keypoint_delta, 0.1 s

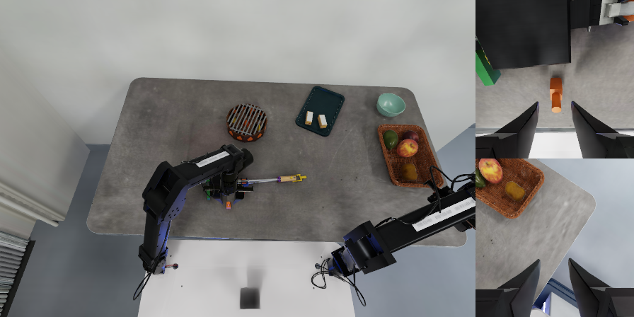R 586 703 237, 35 91 23, 54 1 -84, 33. L -18 928 339, -2 97 -25, 100 1 -3, 36. Camera 979, 2 87 49, 100 -2 0

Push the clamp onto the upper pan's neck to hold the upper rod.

R500500500498500503502500496 L500505498507501505498502503
